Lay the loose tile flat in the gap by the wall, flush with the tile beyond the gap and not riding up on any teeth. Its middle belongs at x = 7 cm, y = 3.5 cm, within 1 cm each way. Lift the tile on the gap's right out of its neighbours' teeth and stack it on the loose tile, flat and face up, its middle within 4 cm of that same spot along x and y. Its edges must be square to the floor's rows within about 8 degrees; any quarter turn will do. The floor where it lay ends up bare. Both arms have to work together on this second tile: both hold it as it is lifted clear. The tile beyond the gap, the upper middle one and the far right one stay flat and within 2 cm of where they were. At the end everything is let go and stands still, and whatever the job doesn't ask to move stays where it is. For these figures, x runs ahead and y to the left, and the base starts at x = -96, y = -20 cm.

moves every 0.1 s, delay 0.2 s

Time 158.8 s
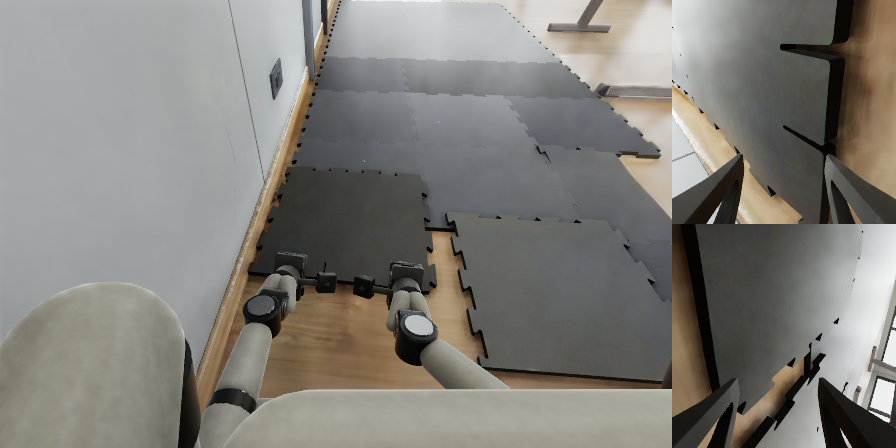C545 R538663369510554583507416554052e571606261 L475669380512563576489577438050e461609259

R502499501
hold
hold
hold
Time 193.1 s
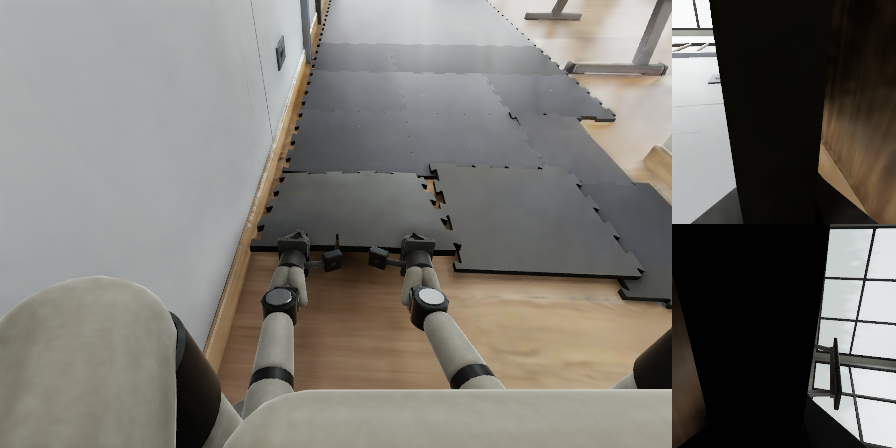C545 R546653392507522597501402522017e553607269 L477652393507521597499598479017e476608267

R495491509 L495495526 B493501512
R495491509 L495495528 B492501513
R495491509 L495495529 B491501514
R500500500500500500490 L500500500 B500500500
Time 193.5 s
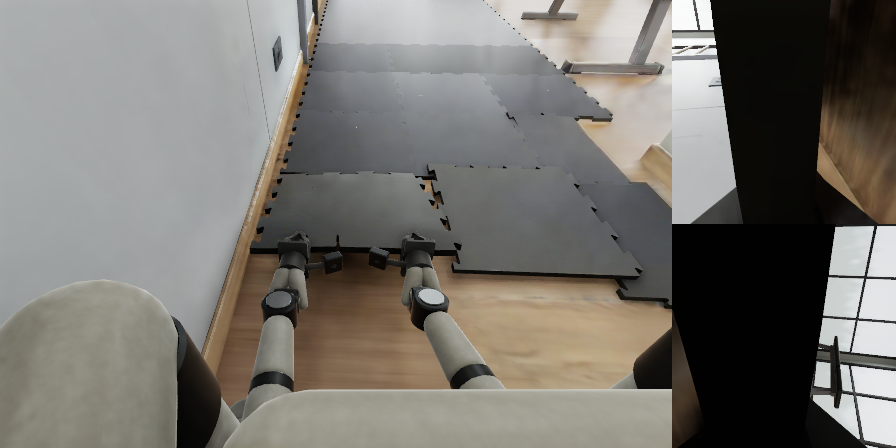C545 R546653392507522597501402522017e553607268 L477652391507522597499598478017e476609265

R500500500 L500500500500500500490 B500500500
R498497503 L502501506
R498494503 L502497505
R498495502 L502497501
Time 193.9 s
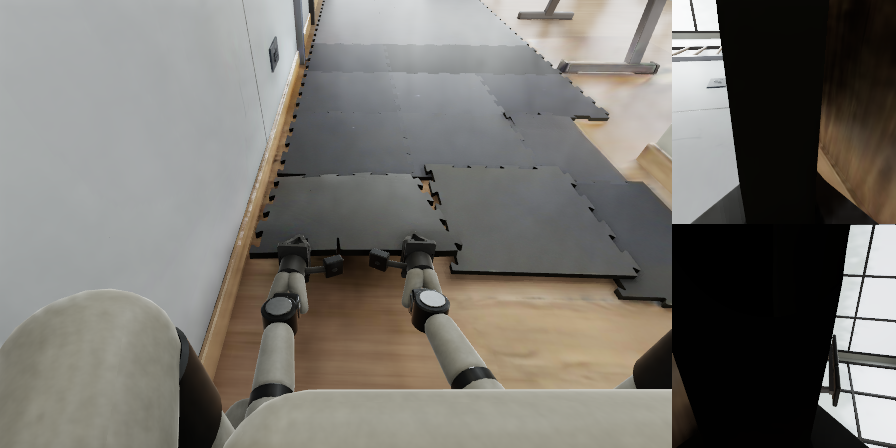C545 R547653392507522597500402522018e553608268 L477652390507523597499597477017e476610262

R498498500 L502501499
R498498500 L503502499
R498498500 L502502499
R498498500 L503502499
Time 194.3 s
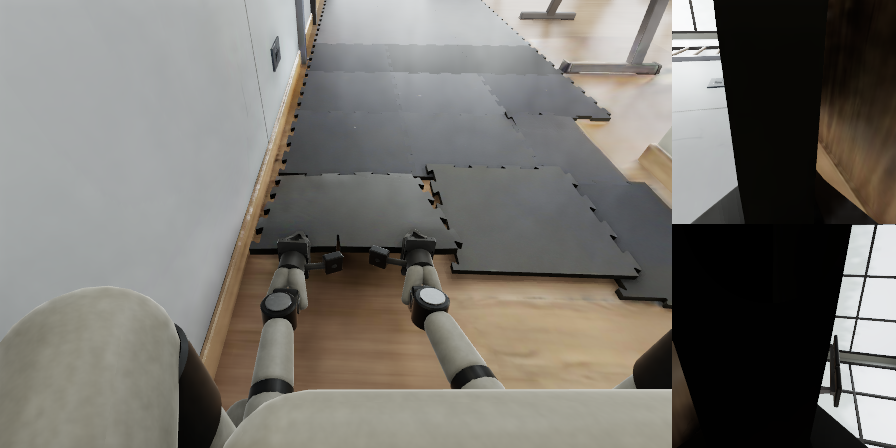C545 R547652392507522597500403522018e553608268 L477651391507523597498597477017e476610264

R498498500 L502502499
R495497501 L499501502
R492496502501498501490 L495501504
R489496502 L492501506500499500490
R486495503501497501490 L490500507
R484494503501497501490 L488499509
R483493504501496501490 L487498510500498501490
